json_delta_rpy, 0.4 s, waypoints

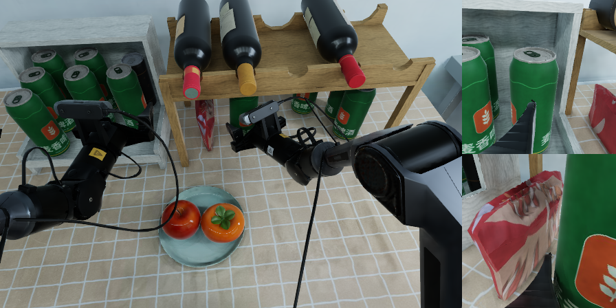R 518 -98 75, 85 46 -27, 47 -88 0, 65. L 461 139 200, 97 -22 -11, -21 -98 4, 89. Camera 13 -37 595, 62 -4 -79, -10 -99 -3

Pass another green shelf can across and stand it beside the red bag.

{"right": {"position": {"x": 67.6, "y": 4.4, "z": 35.1}, "rotation": {"roll": 2.7, "pitch": -5.0, "yaw": -4.9}, "grip": 0.50}, "left": {"position": {"x": 25.1, "y": 13.5, "z": -16.5}, "rotation": {"roll": 1.7, "pitch": 0.8, "yaw": 7.4}, "grip": 0.88}}
